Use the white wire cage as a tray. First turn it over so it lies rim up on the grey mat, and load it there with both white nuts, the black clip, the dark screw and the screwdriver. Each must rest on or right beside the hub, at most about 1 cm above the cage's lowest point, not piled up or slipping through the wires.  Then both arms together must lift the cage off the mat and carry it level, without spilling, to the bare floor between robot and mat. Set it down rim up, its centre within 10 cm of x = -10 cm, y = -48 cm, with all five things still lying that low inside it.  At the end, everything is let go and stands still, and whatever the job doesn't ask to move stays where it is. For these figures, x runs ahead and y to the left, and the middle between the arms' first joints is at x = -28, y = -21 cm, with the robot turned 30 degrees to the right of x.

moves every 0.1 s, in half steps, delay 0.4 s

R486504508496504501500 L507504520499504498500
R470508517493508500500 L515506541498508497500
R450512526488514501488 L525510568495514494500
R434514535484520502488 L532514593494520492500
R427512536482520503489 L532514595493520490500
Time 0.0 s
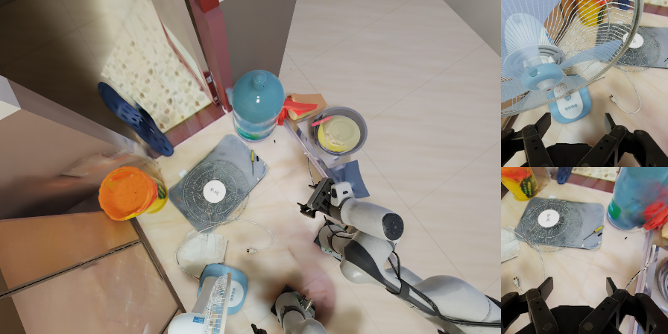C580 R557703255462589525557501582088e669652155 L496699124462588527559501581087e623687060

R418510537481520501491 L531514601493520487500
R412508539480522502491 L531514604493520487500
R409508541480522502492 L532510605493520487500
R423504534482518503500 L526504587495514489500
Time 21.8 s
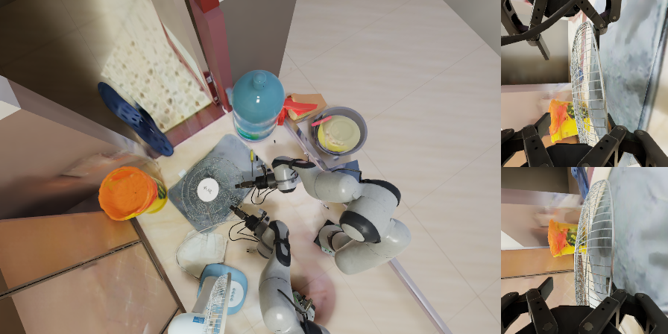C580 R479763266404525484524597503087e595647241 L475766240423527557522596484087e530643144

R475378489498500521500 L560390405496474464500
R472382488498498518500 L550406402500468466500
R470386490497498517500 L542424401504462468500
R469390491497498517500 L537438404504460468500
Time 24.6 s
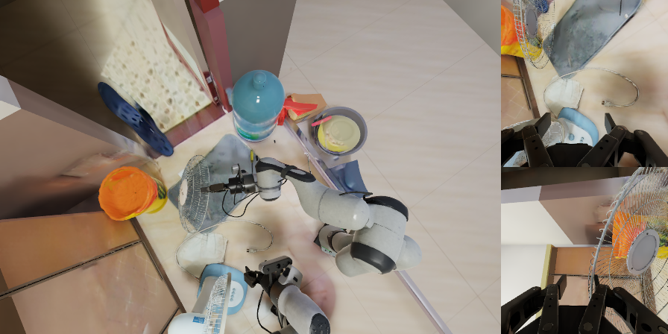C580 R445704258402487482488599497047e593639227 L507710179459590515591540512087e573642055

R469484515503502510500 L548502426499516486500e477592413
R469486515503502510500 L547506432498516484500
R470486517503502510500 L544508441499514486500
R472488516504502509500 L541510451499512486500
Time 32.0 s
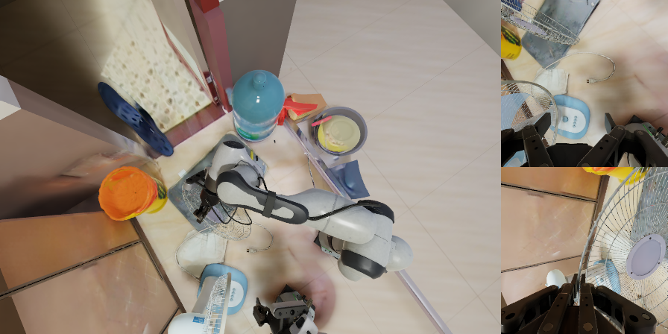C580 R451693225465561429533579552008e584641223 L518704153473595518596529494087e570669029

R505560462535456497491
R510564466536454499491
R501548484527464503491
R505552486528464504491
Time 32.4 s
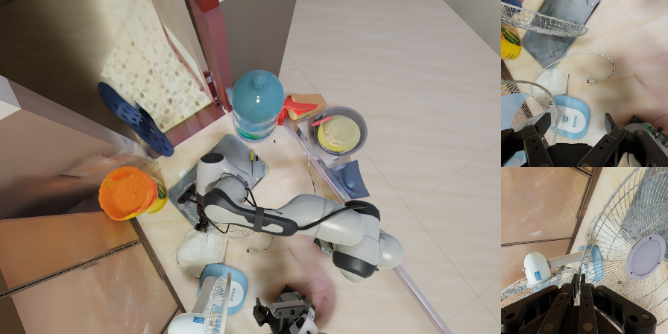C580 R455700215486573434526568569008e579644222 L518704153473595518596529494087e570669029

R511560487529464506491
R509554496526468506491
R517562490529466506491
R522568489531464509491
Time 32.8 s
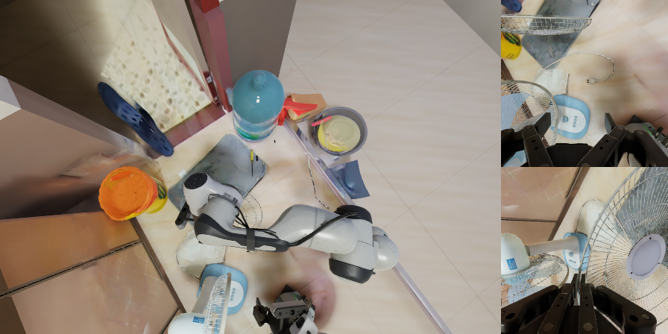C580 R459708208499582443515556581008e575645219 L518704153473595518596529494087e570669029

R516556495530468510491
R524560495531466512491
R530564498534464513491
R524554502531466515491
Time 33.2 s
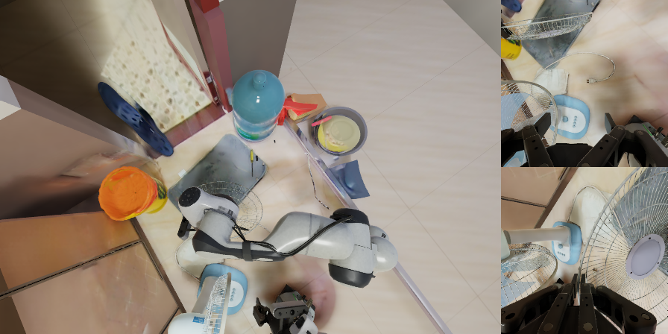C580 R463717204509588453503547588008e575644216 L518704153473595518596528494087e570669029

R530562503533464515491
R534566505533462515491
R529556509531464515491
R530562510530462518491
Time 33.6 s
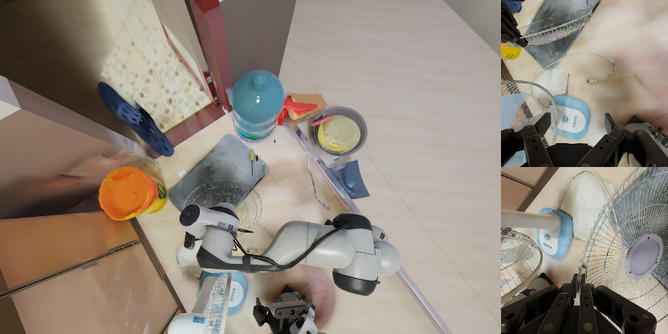C580 R468727202513593465489537592008e576642212 L518704153473595518596528494087e570669029

R531566515531460519491
R526560518528462519491
R528566519530460520491
R528566522531458522491
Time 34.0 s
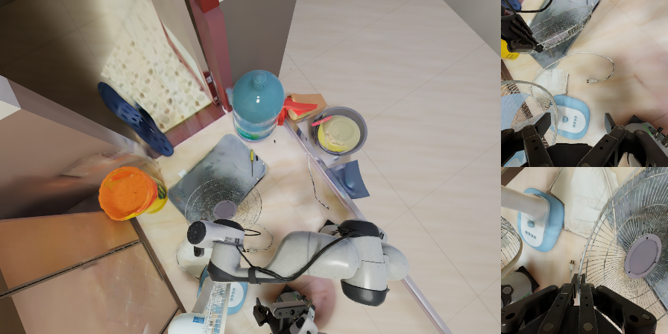C580 R474737200514596478476525594008e580639208 L518704153473595518596528494087e570669029

R521558522527460520491
R522560524528458522491
R522560526529456523491
R514550527525458521491
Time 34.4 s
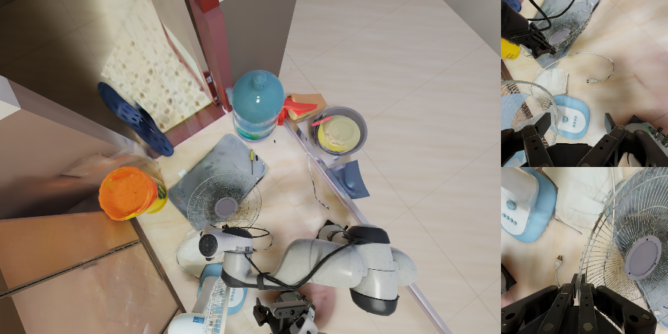C580 R480748202511599492462512592008e584636205 L518704153473595518596528494087e570669029

R517552530526456523491
R516550535528452524491
R507536530522458524491
R510540530522458524491
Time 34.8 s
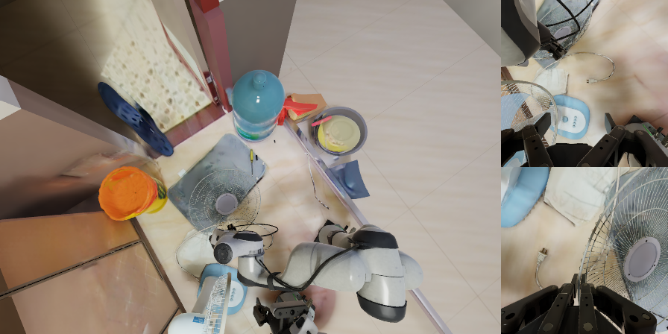C580 R486760205505600505449498586008e587634203 L518704153473595518596528494087e570669029

R505538531522458526491
R499530526520462525491
R495532514516468523491
R488526504512474521491
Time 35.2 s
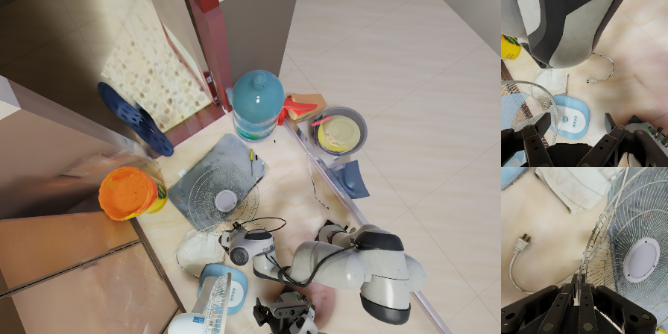C580 R491769211496599515437486576008e589633203 L518704153473595518596528494087e570669029

R478524496510478520491
R473522493507480517491
R469522491506482515491
R467516485504484512491
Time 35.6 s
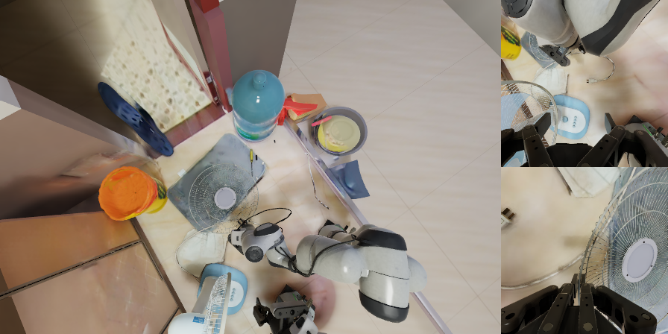C580 R495777217485596523429474565009e589633204 L518704153473595518596528494087e570669029

R464514481501486512491
R464514481500486510491
R463514483501486512491
R464518484501486512491
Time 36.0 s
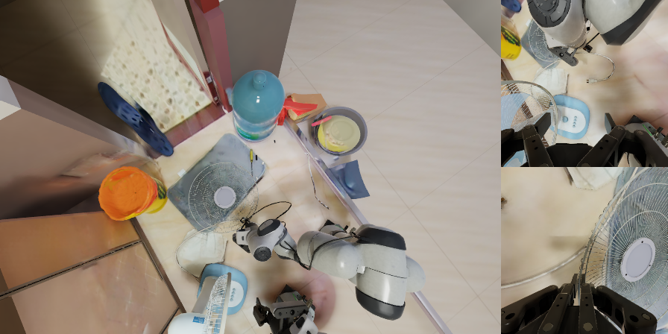C580 R497780220480594527428467561009e588634204 L518704153473595518596528494087e570669029

R463518483501486509491
R463514483500486507491
R462510481499486506491
R459508481499488506491
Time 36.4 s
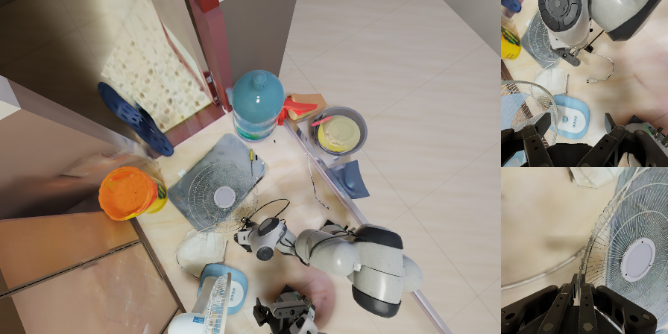C580 R497782220477593528428465559009e586635205 L518704153473595518596528494087e570669029

R459508481497488507491
R459508481497488507491
R459508481497488507491
R463506483499490506491
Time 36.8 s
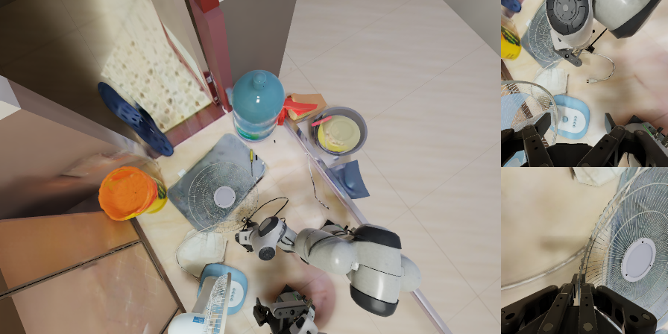C580 R497783220476593528428464559009e585635205 L518704153473595518596528494087e570669029

R471504487500492503491
R483502493
R493498497
hold
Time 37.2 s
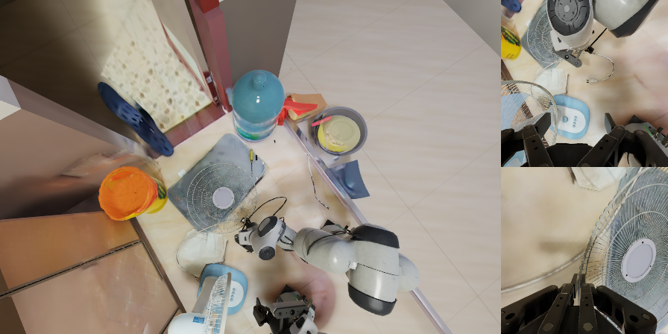C580 R494784219473593527426463556009e584636205 L518704153473595518596528494087e570669029

R506496501
R507496503
R507496503
R507496503
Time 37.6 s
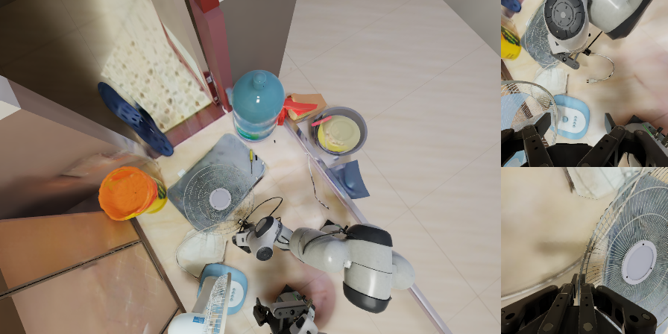C580 R491784217472592526426462555009e582637206 L518704153473595518596528494087e570669029

R507496503
R507496503
R507496503
R507496503
R507496503500500500534
R506496501500500500534
R506496501500500500534
R508498501500500500521
R510500500500502500508
R509502499
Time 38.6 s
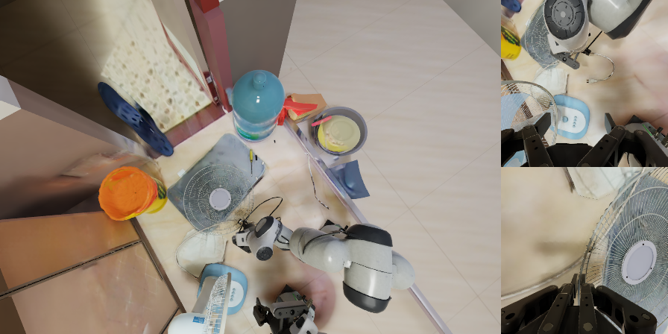C580 R491784218472592526425462555021e582637206 L518704153473595518596528494087e570669029

R509504499
R504502499
hold
hold
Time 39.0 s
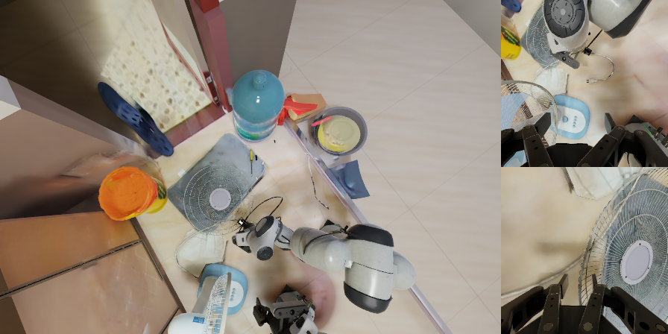C580 R491784218472592526425462554043e582637206 L518704153473595518596528494087e570669029

hold
hold
R504484495
R509468489
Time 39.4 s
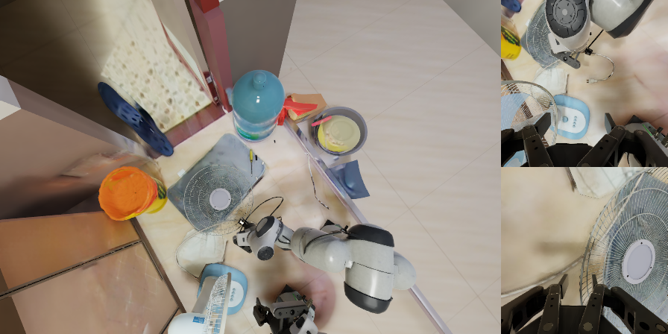C580 R492784218472592526425462554043e583637206 L518704153473595518596528494087e570669029

R518442487500504500500
R524420485499508498500
R525416511499520498500
R528420542499534498500
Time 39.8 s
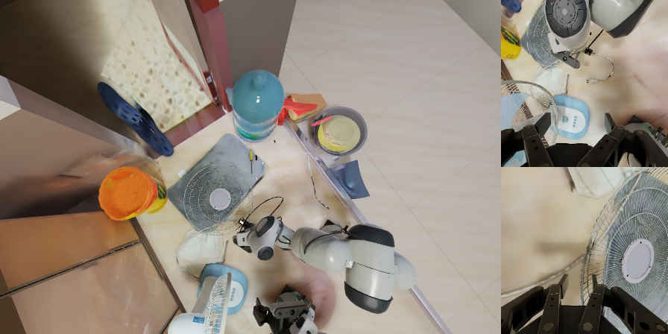C580 R492783218471592526426461555043e584636205 L518704153473595518596528494087e570669029

R525434566498544497500
R521448574495550496500
R517464574492550496500
R512472571492552496500
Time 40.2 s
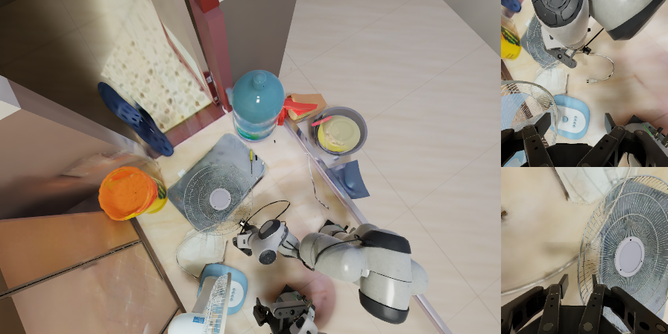C580 R493772218472592527433461563043e592632202 L518704153473595518596528494087e570669029

R504478571492552496500
R498480573492556499500
R493484572490556500500
R491490573490558500500
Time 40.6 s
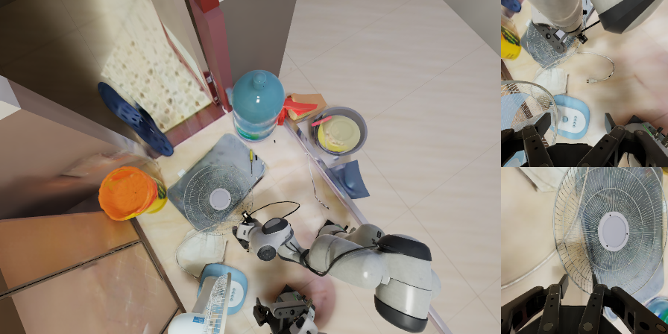C580 R497764230478592532452462579043e599629200 L518704153473595518596528494087e570669029

R491494573489558498500
R488500573489558498500
R486506569487558499500
R482514570487558499500
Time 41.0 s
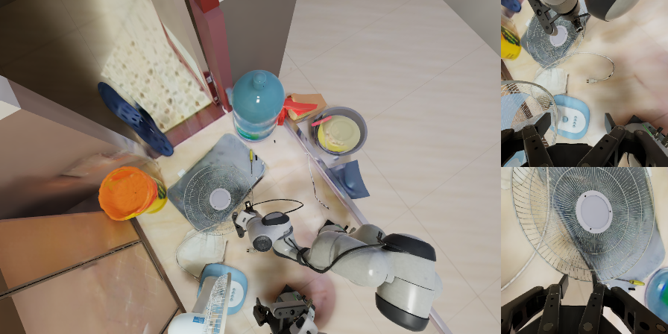C580 R499760242486593534476463590043e600629201 L518704153473595518596528494087e570669029

R480522568486556498500
R479528570486556498500
R477532571484556499500
R477534571484558499500
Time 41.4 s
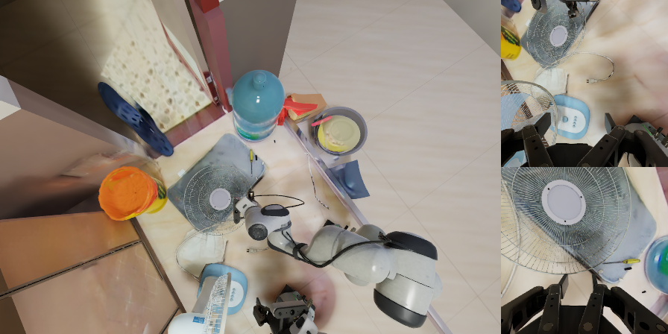C580 R501757254493593535503465594043e599629203 L518704153473595518596528494087e570669029

R477538571484558499500
R476540569484558499500
R475542568484558499500
R475546568483556500500
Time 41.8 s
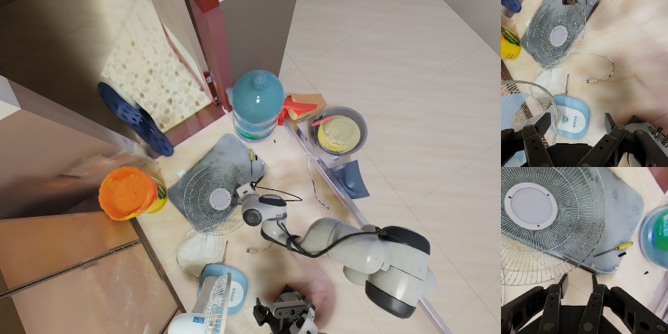C580 R502757266500595532530469590043e596631207 L518704153473595518596528494087e570669029

R475548568483556500500
R476550569483556500500
R476552569483556500500
R473554569483556500500
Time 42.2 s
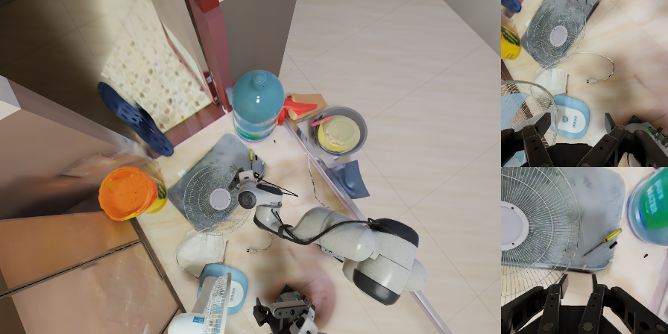C580 R502758277507596528556473579043e590634212 L518704153473595518596528494087e570669029

R472556567483556500500
R472556567483556500500
R472556567483556500500
R471556566483556500500
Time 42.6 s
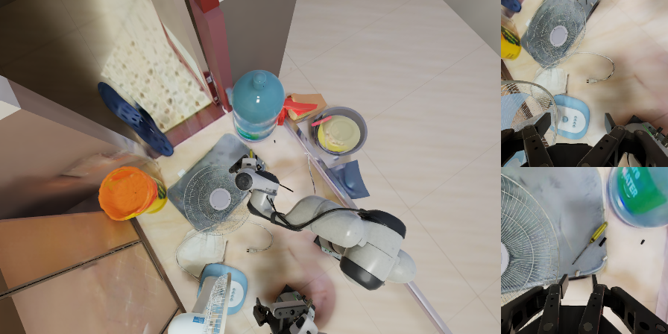C580 R503761289512597522576477561043e585639218 L518704153473595518596528494087e570669029

R470548544486540501500
R468548538486536501500
R468546528486532501500
R469544525484532502500
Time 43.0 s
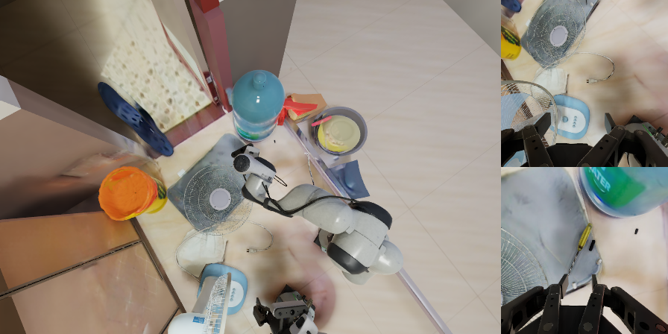C580 R504765301515598514591480537043e580645225 L518704153473595518596528494087e570669029

R470540517486524501500
R472540516487520502500
R473540510487518502500
R472538506487516502500
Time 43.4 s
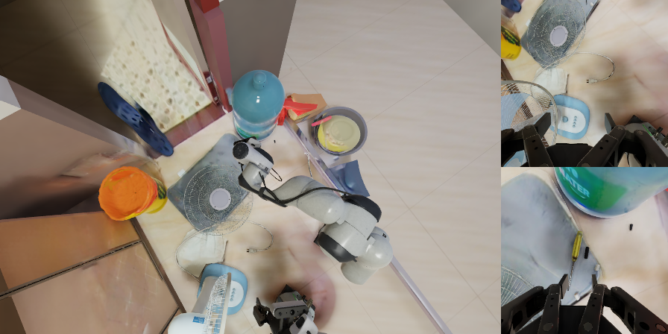C580 R504767308516598510596482521043e577650230 L518704153473595518596528494087e570669029

R472538506486516501500
R472536503486512501500
R471538504487512502500
R471538504487512502500
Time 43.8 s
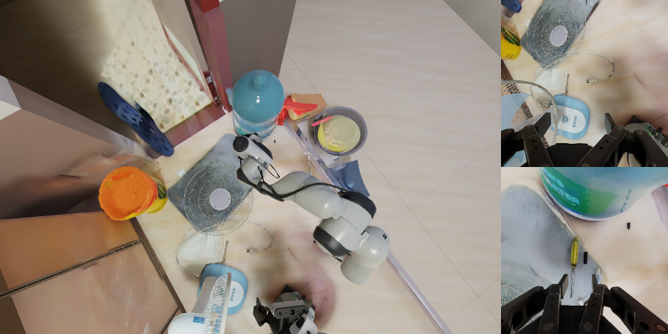C580 R504769312516598507598483512043e575653232 L518704153473595518596528494087e570669029

R472538498488510501500
R473536493488506501500
R472534488488504501500
R474532484488502501500
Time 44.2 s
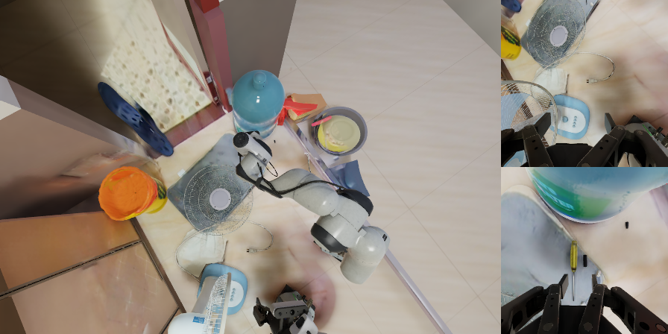C580 R504769315516599506599484506043e574655234 L518704153473595518596528494087e570669029

R474532484488502501500
R474532484488500501500
R475528489490500500500
R476520495493498500500
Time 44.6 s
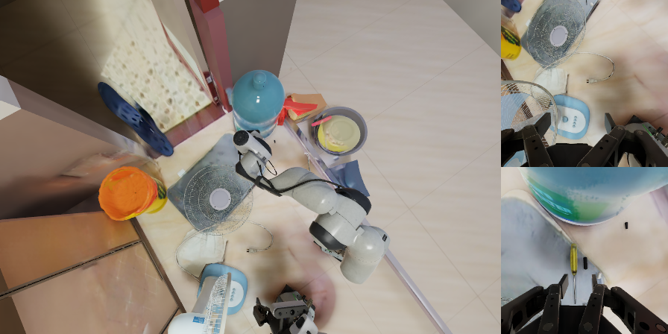C580 R504770316516599505599484503043e573656235 L518704153473595518596528494087e570669029

R480510500
R486498505
R495492504
R501488502
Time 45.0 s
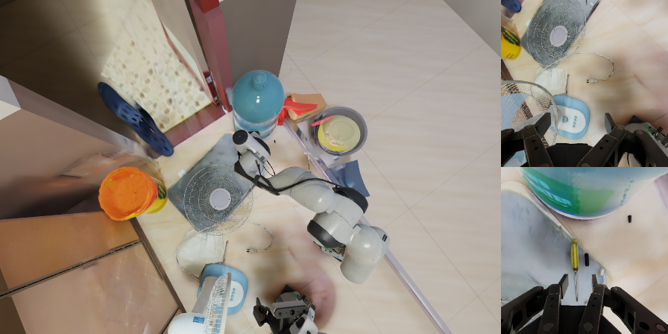C580 R502774313517599500599483501043e572659236 L518704153473595518596528494087e570670029

R504492499
R506494498
R508496497
R508496497
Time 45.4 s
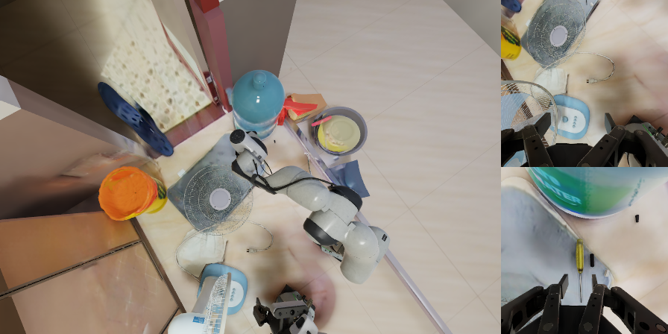C580 R500774314516599500599484503043e570661237 L518704153473595518596528494087e570670029

R508496497
R508496497
R508496497
R506496495
R506498495
R505500494
R504500495
R502502496
hold
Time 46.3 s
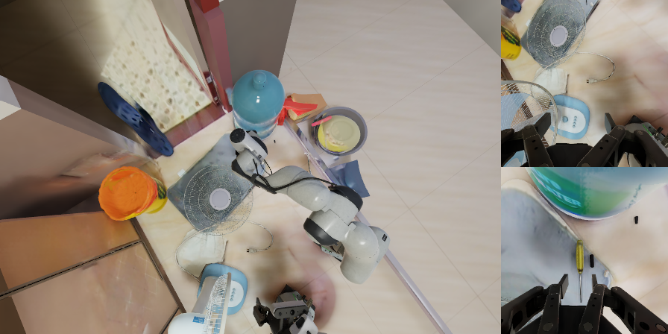C580 R500774315516599500599484503043e571661237 L518704153473595518596528494087e570670029

hold
R496502501
R494500502
R495500504
